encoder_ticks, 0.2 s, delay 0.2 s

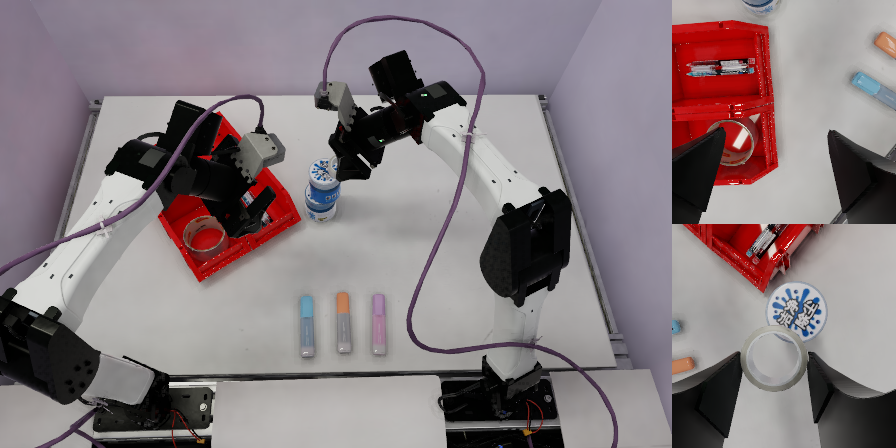R joints 25 111 108 -54 -35 -38, 389 -38 202, 17 71 -68, 96 -26 -4, 50. L joints -24 82 81 -57 19 30, 293 134 213, 34 -50 -79, -85 -52 -3, 85. Camera -180 -4 953, 50 -2 -86, -3 -100 1
2335,3314,3272,1430,1649,1614,50,1777,2980,2966,1398,2269,2384,85

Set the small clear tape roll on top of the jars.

2376,3415,3390,1441,1706,1666,6,1788,2985,2945,1393,2291,2399,86
